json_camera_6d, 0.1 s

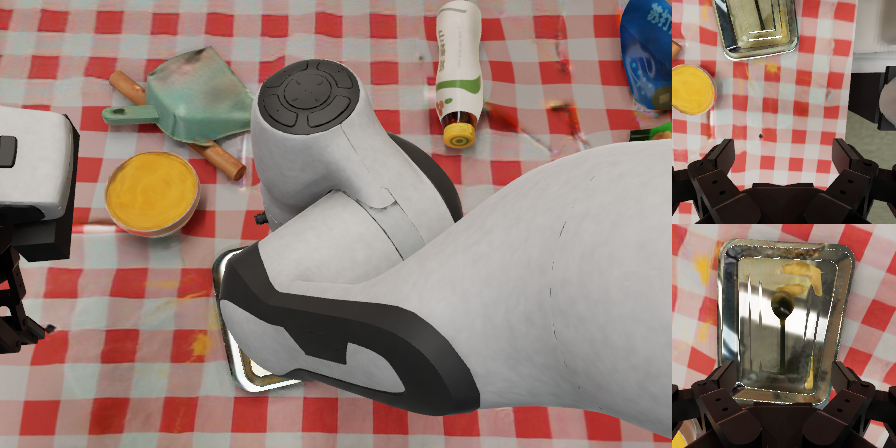R -18 53 778, 0 43 91, 32 86 -40, 85. L -241 44 580, 3 43 90, 8 90 -43, 85. Camera 855, 0 -42 -91
{"right": {"position": [-0.018, 0.053, 0.778], "rotation": [0.949, -0.287, 0.131, 0.316, 0.858, -0.405], "gripper": 0.085}, "left": {"position": [-0.241, 0.044, 0.580], "rotation": [0.996, -0.085, 0.012, 0.082, 0.898, -0.432], "gripper": 0.085}}

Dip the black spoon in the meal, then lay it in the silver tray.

{"done": true}
